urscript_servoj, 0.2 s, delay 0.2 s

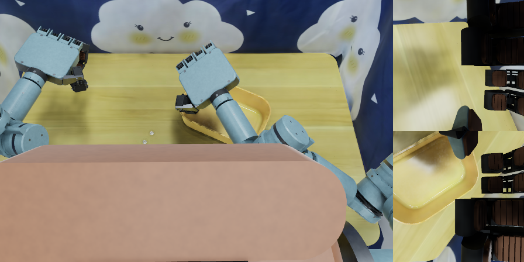R joints 143 -90 -144 -91 -14 51 23, 463 -35 174, 19 -26 -95, -98 -7 -18, 20, tips -71 -79 103, -72 -106 109, -50 -118 108, -14 -81 61, 5 -92 52. L joints -31 106 -117 120 -13 -88 31, 508 274 167, 2 15 -99, 100 9 4, 21, tips -72 82 101, -70 109 105, -48 122 106, -12 82 60, 8 91 52. Camera 8 -14 846, 44 -2 -90, -1 -100 1
servoj([2.4960, -1.5763, -2.5189, -1.5849, -0.2411, 0.8817, 0.4069]) # right
rq_move(220) # right
set_thumb([-0.071, -0.079, 0.103]) # right
set_index([-0.072, -0.106, 0.109]) # right
set_middle([-0.050, -0.118, 0.108]) # right
set_ring([-0.014, -0.081, 0.061]) # right
set_little([0.005, -0.092, 0.052]) # right
servoj([-0.5456, 1.8467, -2.0423, 2.1024, -0.2306, -1.5286, 0.5345]) # left
rq_move(219) # left
set_thumb([-0.072, 0.082, 0.101]) # left
set_index([-0.070, 0.109, 0.105]) # left
set_middle([-0.048, 0.122, 0.106]) # left
set_ring([-0.012, 0.082, 0.060]) # left
set_little([0.008, 0.091, 0.052]) # left

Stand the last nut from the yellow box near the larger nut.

halt
